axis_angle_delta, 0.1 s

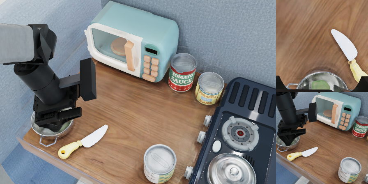R 242 129 20, 13 -21 -97, -82 -57 1, 52. Camera 18 -218 623, 52 28 -81, 47 -88 0

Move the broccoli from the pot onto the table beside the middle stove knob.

position: 0.0 0.0 0.0; gripper: 4.7
